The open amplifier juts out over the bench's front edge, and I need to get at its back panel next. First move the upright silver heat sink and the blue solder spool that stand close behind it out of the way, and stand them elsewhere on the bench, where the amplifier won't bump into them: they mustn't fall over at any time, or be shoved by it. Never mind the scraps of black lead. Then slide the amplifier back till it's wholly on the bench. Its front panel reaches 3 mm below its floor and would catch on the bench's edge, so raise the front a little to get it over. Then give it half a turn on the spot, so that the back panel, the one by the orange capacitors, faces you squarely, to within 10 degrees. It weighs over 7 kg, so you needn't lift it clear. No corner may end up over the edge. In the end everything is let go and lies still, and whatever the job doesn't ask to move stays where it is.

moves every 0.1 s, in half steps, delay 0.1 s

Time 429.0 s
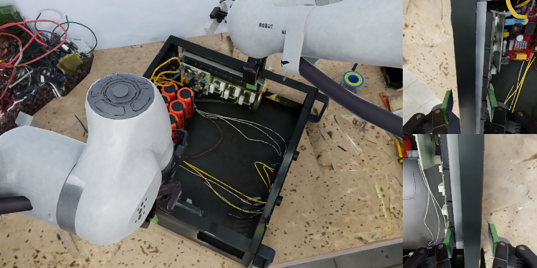C561 R529666382501600500538500592054e579557282 L480663306500600500538500592053e444529216

R507494495
R504496499
hold
hold
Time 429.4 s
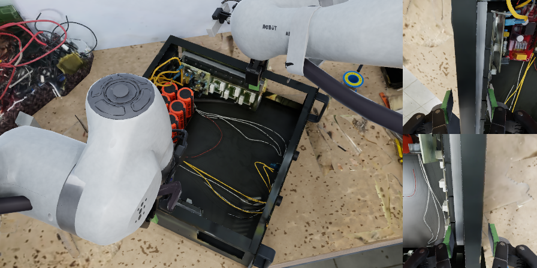C561 R530665381501600500538499593054e579556281 L480663306500600500538500592053e444529216

hold
R496500497
R496500497
R496500499
hold
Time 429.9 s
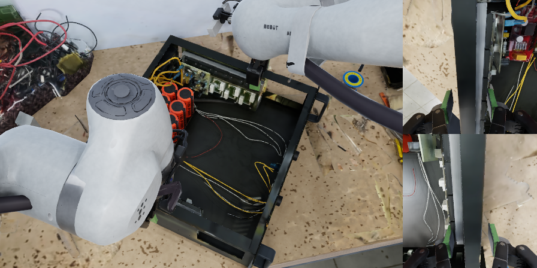C561 R530665381500600500538500593054e580556281 L479663306500600500538500592053e444529216

hold
hold
hold
R500500500500500500460 L500500498500500500460
R500500500500500500460 L500500498500500500460
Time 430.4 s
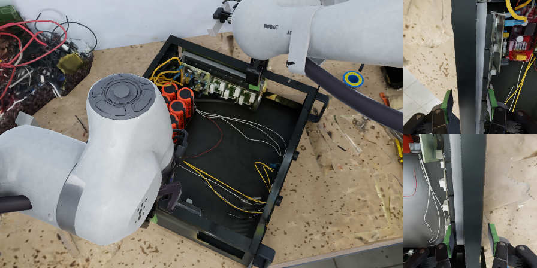C561 R530665381500600500538500593053e580556281 L479663306500600500538500592053e444529216

R500500500500500500460 L500500498500500500460
R503498505502500500463 L500500498500500500463
R503498505502500500463 L499500496498500500466
R503498505502500500463 L499500496498500500466
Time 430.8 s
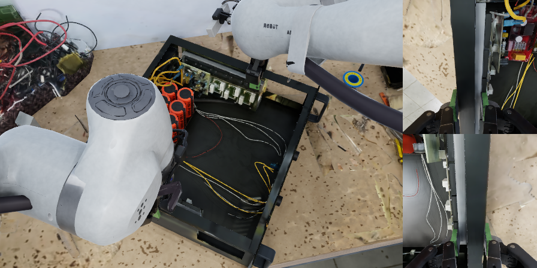C561 R530665380500600499538501593037e580556281 L480663306500600501538499592034e444529216

R503498505 L499500496498500500466
R503498505
R503498505
R503498505
R503498505
R503500505
